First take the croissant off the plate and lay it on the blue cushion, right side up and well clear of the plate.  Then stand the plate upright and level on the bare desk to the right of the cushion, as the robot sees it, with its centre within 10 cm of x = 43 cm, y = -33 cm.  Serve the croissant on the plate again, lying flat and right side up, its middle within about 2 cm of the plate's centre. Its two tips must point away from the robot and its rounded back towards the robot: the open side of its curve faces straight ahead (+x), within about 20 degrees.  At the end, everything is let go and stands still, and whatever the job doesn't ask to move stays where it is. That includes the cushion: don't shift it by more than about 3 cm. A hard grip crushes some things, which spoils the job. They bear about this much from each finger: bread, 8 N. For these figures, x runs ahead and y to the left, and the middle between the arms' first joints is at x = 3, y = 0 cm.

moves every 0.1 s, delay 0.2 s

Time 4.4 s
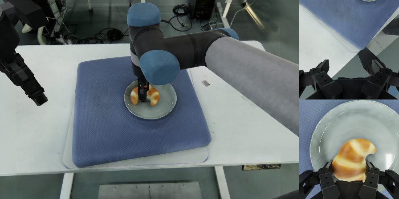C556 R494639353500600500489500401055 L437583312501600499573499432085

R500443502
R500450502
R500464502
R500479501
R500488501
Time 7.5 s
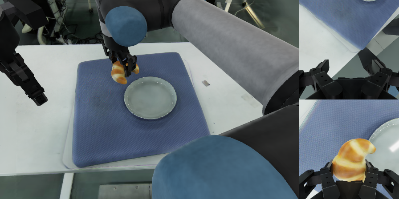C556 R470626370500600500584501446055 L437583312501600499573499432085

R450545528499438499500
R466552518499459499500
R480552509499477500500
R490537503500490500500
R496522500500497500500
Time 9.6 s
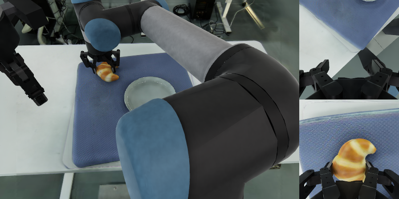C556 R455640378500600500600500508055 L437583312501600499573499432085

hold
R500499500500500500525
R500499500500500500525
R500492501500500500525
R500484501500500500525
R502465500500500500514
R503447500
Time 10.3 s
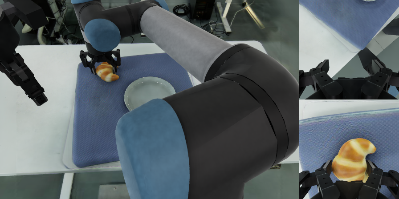C556 R455640378500600500600500508080 L437583312501600499573499432085

R525446494498494503460
R547449489497488506460
R571464483495483509460
R588478479495479511490
R609489473494474514460
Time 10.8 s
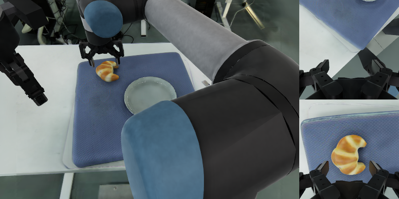C556 R462627377498600497599502514068 L437583312501600499573499432085

R624497468494470517473
R634501465494468519486
R639503463495467521486
R623503467496471519495
R605502471498475517500
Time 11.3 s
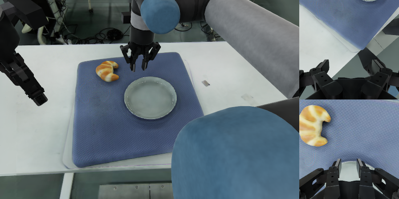C556 R497626369485598487589519541026 L437583312501600499573499432085

R565500481499485511500
R532498490500493506500
R512497495500498502500
R502496498
R500496499
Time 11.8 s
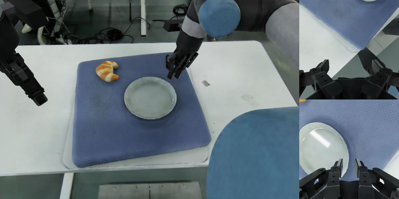C556 R520627362475595481577531556026 L437583312501600499573499432085

R500496499
R500496500
R500496500
R500497500
R500497500
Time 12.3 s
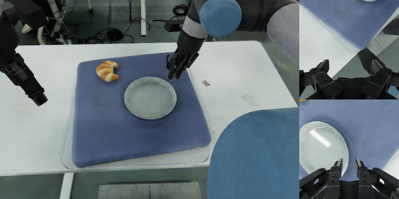C556 R520627362475595481577531555026 L437583312501600499573499432085

R500498501
R500498501
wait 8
R498505498
R496511498
R493520496
R491528494501500500500
R491530494
R491530494
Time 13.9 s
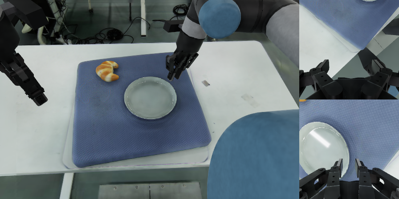C556 R519628362475595482577531556026 L437583312501600499573499432085

R493527495
R494524495
R495519496
R497514497
R498510498499500501474
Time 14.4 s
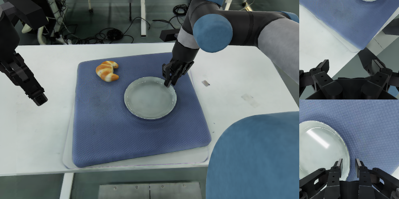C556 R517636361475595483577530556026 L437583312501600499573499432085

R499507499499500501474
R499506499499500501474
R499505499
R500486499499500500485
R500467499
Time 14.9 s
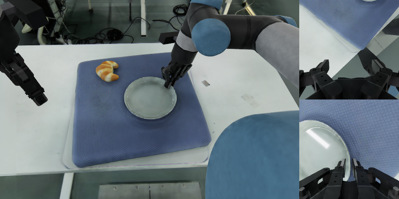C556 R516637360475595483577530556009 L437583312501600499573499432085

R501468499
R501473500
R500484500
R500492500
R500496500
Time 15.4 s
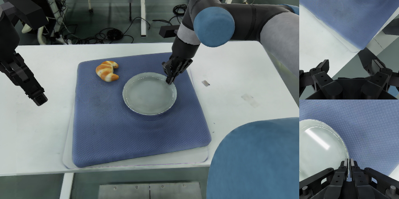C556 R516630360475595482577531556004 L437583312501600499573499432085

hold
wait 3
R508500499
R516500497
R540501494
R561501490
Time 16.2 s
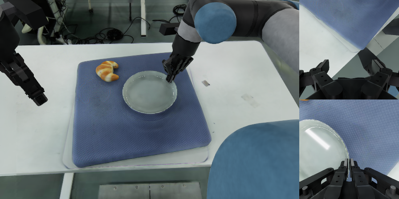C556 R517628360475595482577531556004 L437583312501600499573499432085

R584502486
R600502483
R611502481
R617502480
R619502479
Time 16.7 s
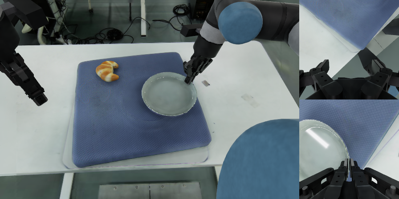C556 R538628357475595482577530556004 L437583312501600499573499432085

R620502478
R619504478
R618505478
R606516480
R595527482
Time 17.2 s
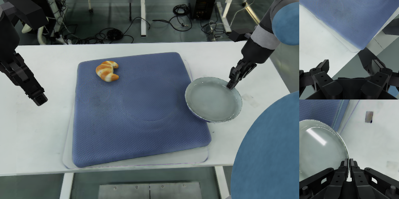C556 R574628352475595482577530556004 L437583312501600499573499432085

R569541487
R546552491
R527555494
R514554496
R507545498
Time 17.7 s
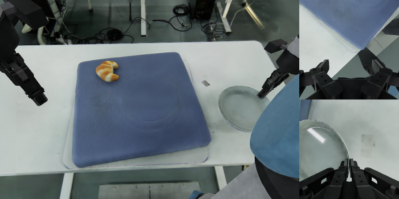C556 R596638348475595482577530556004 L437583312501600499573499432085

R503538498
R502527498
R501518498
R501512498
R501508498
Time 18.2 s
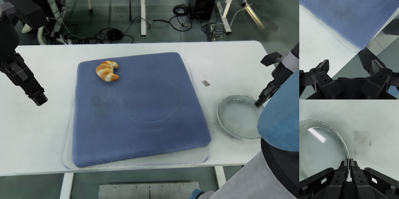C556 R598648348475595482577530557004 L437583312501600499573499432085

R501506499
R501505499
R500504499
R500503499
R500503499
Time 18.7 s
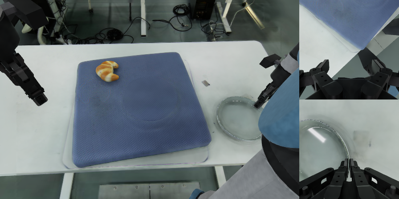C556 R598649348475595482577530556004 L437583312501600499573499432085

R500503499
R500503499
R500502499
hold
hold
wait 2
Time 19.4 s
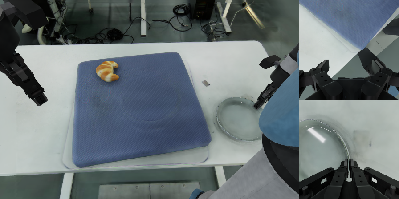C556 R598650347475595482577531556004 L437583312501600499573499432085

R500500500500500500522
R500500500500500500522
R502493501500500500522
R504486503500500500522
R506467507500500500513
R508449511
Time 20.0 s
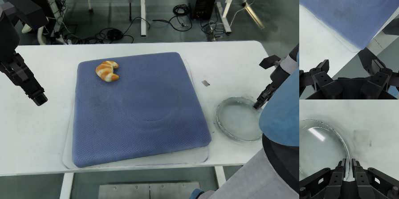C556 R598650347475595482577531556026 L437583312501600499573499432085

R485445516500503498540
R461446519501506496540
R434458521501508494540
R413469522502510493540
R400478522502510493540
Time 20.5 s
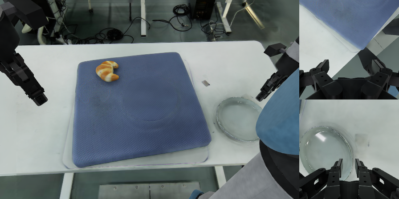C556 R594637351476595482579530554037 L437583312501600499573499432085

R393483522502511493533
R390487521502511493519
R388489520502511493519
R387490520503511493511
R387490520503512493500
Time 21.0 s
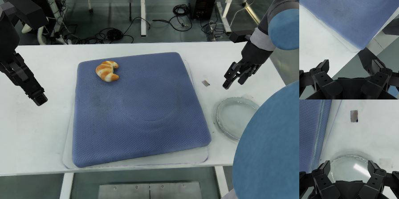C556 R564632358481597486586523545083 L437583312501600499573499432085

R387489521503512493500
R387490521503512493500
R387490521503512493500
R386490521503511493500
R386491521504511494500
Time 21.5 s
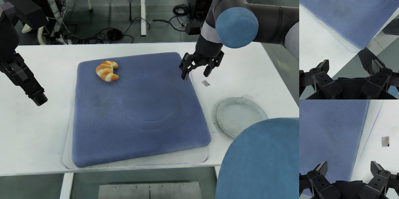C556 R531630364487599490593516534085 L437583312501600499573499432085

R386491521504511494500
R376490523504513493500
R365489525504514493500
R357489526505515493500
R352489526505515493500
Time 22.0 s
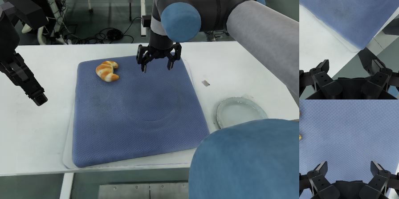C556 R501627370493600494597509524085 L437583312501600499573499432085

R370491522505514494500
R389492518504511495500
R430495510503507497500
R465497503501503498500
R486499500
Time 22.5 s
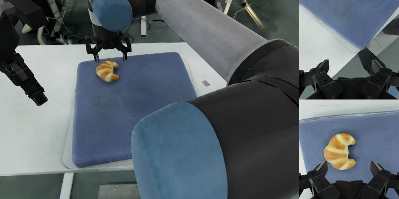C556 R459625378499600499600501508085 L437583312501600499573499432085

R496499498
R499499498
R499499499
R499499499
R499499499
R499499499
R499499499
R499499499
R499499499
R499499499
R499499499
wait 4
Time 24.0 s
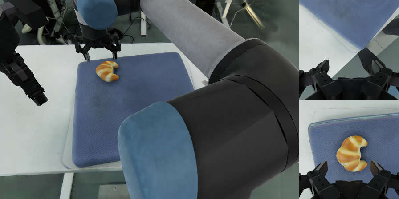C556 R456625378500600499600500508085 L437583312501600499573499432085

R500505501
R499511501501499500500
R499525501
R499538500501498500500
R500542500
R500542500
R500537500
R500531500
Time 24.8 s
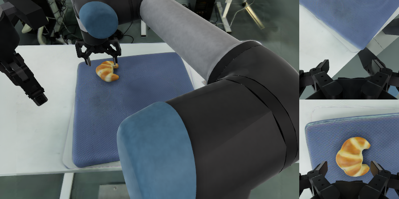C556 R455632378500600501600500509085 L437583312501600499573499432085

R500523500
R501516500
R501511499499500500470
R501508499499500500470
R501506500499500500470
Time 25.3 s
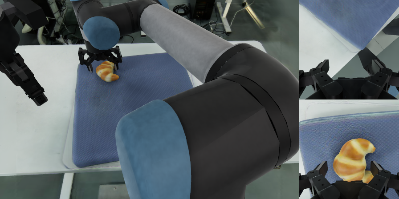C556 R455638378500600501600500510085 L437583312501600499573499432085

R501505500
R501499500499500500482
R501494500
R501474500
R501454501
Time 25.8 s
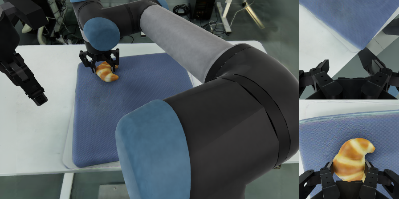C556 R455639378500600500600500510055 L437583312501600499573499432085

R501460501
R501472501
R501484501
R501493501
R501496501
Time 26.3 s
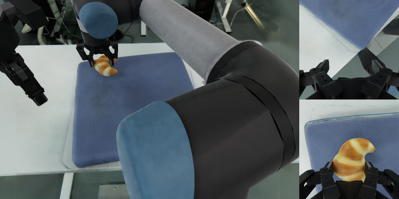C556 R455630378500600499600500510055 L437583312501600499573499432085

R501497501
R501497501
R501498501
R501498501
hold
hold
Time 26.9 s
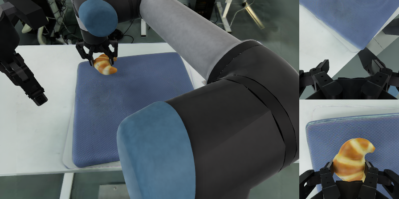C556 R455629378500600500600500510055 L437583312501600499573499432085

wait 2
R507500498500498500500
R513500495500496500500
R531501488500489500500
R547501482500484500500
R566502474500477500500
R580502469500473500500
R590503465500469500500
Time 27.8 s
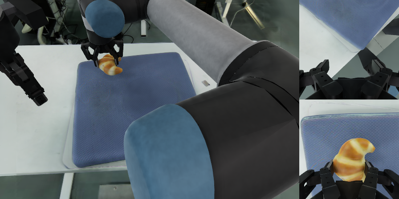C556 R463628375500600500598500519055 L437583312501600499573499432085

R595503463500468500500
R597503462500467500500
R598503461500467500500
R599503461500466500500
R599503460500466500500
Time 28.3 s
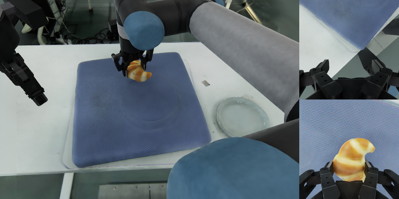C556 R491628365500600500587500549055 L437583312501600499573499432085

R599504460500466500500
R599504460500466500500
R598504460500466500500
R598504460500466500500
R598503461500466500500
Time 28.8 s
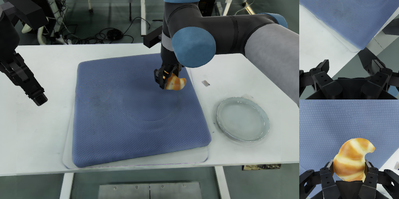C556 R521628354500600500564500577055 L437583312501600499573499432085

R598503461500466500500
R598504461500467500500
R597505460500467500500
R608517456499463500500
R619529452499459500500
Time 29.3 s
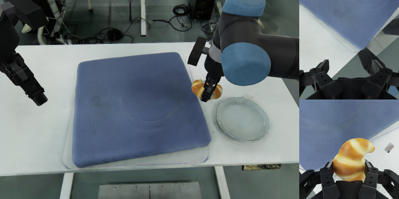C556 R551628343500600501534499594055 L437583312501600499573499432085

R601543459499465500500
R580554466500472500500
R545542479500484500500
R517528490500494500500
R503515496
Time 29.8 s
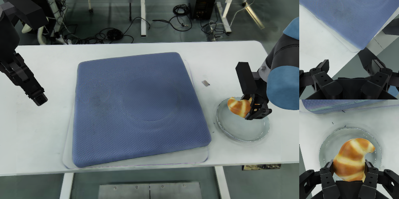C556 R580638332500600501500499600055 L437583312501600499573499432085

R497508499
R497505500
R497504500
R498504500
R498504500
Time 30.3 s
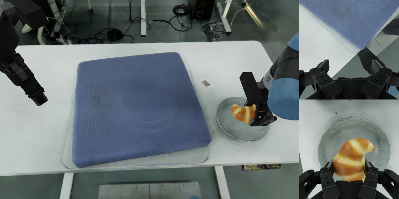C556 R582641331500600501499499600055 L437583312501600499573499432085

R498504500
R498504500
R499504499
R499503499
R500502499
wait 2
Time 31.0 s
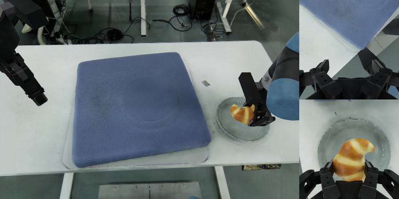C556 R581641331500600501499499600055 L437583312501600499573499432085

hold
R500507500
R501514500
R501528500500499500500
R502540500
R502532500
R501522500
R501511500
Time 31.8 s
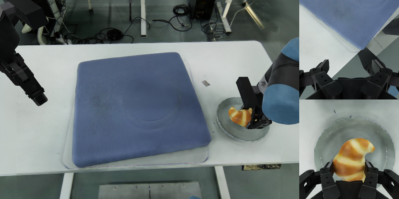C556 R581648331500600500498500600055 L437583312501600499573499432085

R501504500
R501502499
R501501499
hold
R501500500500500500525
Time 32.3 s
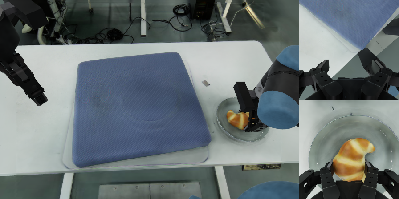C556 R581651331500600500498500600055 L437583312501600499573499432085

R501499500500500500525
R501499500500500500525
R500499500500500500525
R500491500500500500514
R500483500
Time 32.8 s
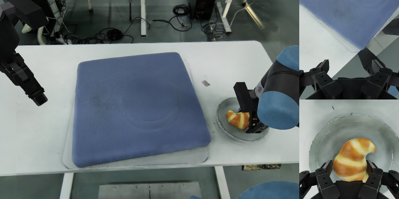C556 R581651331500600500498500600080 L437583312501600499573499432085

R501444500
R501407501
R501395501
R500393500
R500426499
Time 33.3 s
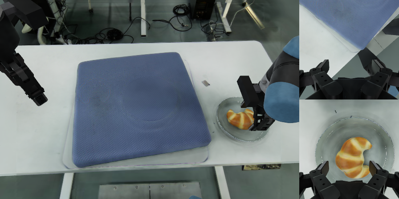C556 R582638332499600500497500600080 L437583312501600499573499432085

R499459498
R500482499
R500494499
R500497500
R500497500
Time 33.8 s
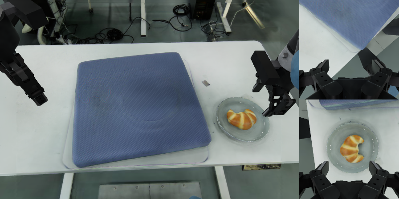C556 R581622331499600500497500600080 L437583312501600499573499432085

R500497500
R500498500
R500498500
R500498500
R500498500
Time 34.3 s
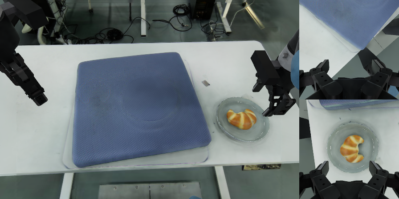C556 R581622331500600500497500600080 L437583312501600499573499432085

R501498500
hold
hold
hold
hold
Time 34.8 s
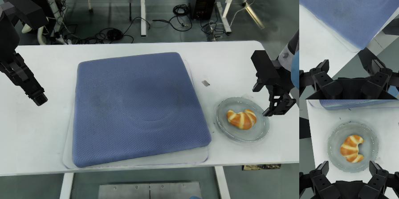C556 R581622331500600500497500600080 L437583312501600499573499432085

hold
hold
hold
hold
hold
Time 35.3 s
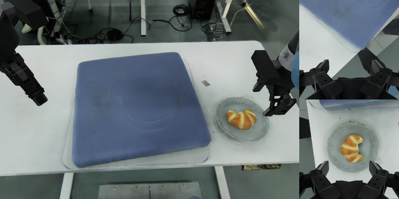C556 R582621331500600500498500600080 L437583312501600499573499432085

done
